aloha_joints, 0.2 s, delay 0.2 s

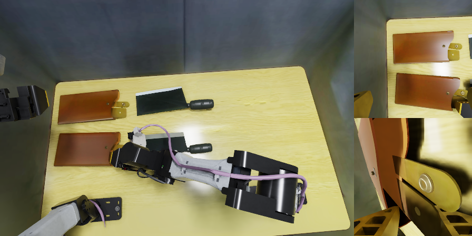R joints 71 123 70 14 -7 85, 158 211 26, 14 77 -62, -13 -61 -78, 32. L joints 14 78 98 -83 6 11, 277 359 299, 47 1 -89, 2 -100 0, 91. Camera 94 17 697, 28 -2 -96, -7 -100 0
[0.238, 1.354, 1.704, -1.446, 0.101, 0.190, 0.97, 1.239, 2.142, 1.216, 0.249, -0.121, 1.491, 0.34]

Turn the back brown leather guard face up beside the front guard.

[0.238, 1.354, 1.704, -1.446, 0.101, 0.190, 0.98, 1.223, 2.196, 1.302, 0.200, -0.112, 1.480, 0.46]
